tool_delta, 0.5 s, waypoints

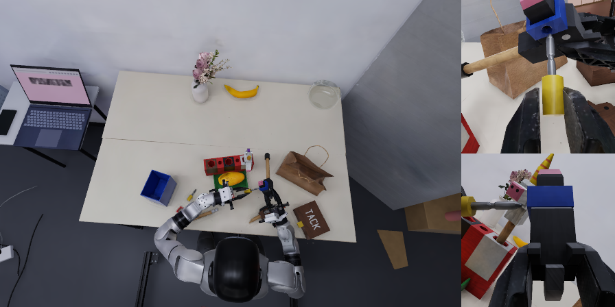R 158 960 206, -38 -31 87, 80 -58 15, 26. L 74 970 207, 97 7 24, 24 8 -97, 14. Camera 1124, 1 93 35, 100 -1 0

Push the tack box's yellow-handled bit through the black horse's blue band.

R500500500500500500474 L502499504500498499486
